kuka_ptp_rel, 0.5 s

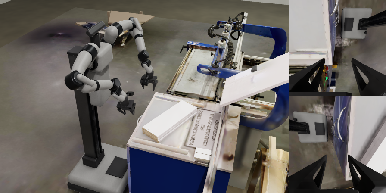R joints -59 73 -94 -145 6 50 -21, 254 -119 42, 19 19 -96, 98 3 20, 59. L joints -62 77 -85 -138 5 47 -46, 275 190 52, -1 -9 -100, -100 -2 2, 75. Camera 862 -1441 1166, -29 77 -56, 94 35 0

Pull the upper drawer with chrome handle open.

R: PTP_REL {A1 1.96, A2 -3.23, A3 -4.86, A4 1.86, A5 -0.73, A6 -3.77, A7 11.57}
R: GRIP(47.8)
L: PTP_REL {A1 -3.84, A2 1.85, A3 -5.56, A4 2.21, A5 3.14, A6 -6.67, A7 4.12}
L: GRIP(64.6)
